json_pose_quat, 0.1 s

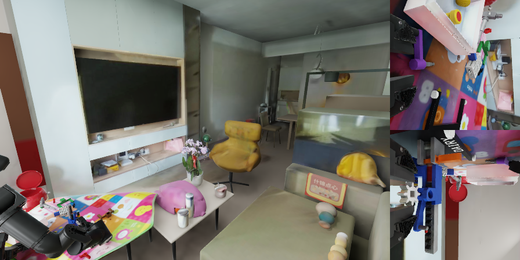R 378 -82 117, 16 99 1, 0 -1 100, 37. L 185 138 37, 82 39 -42, 45 -89 5, 33. Camera -243 -1218 1021, 89 39 -24, 41 -91 0
{"right": {"position": [0.378, -0.082, 0.117], "rotation": [0.056, 0.055, 0.700, 0.710], "gripper": 0.037}, "left": {"position": [0.185, 0.138, 0.037], "rotation": [0.104, -0.816, -0.209, -0.529], "gripper": 0.033}}

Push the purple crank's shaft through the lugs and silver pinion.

{"right": {"position": [0.377, -0.082, 0.117], "gripper": 0.000}, "left": {"position": [0.194, 0.142, 0.026], "rotation": [0.101, -0.823, -0.217, -0.515], "gripper": 0.034}}
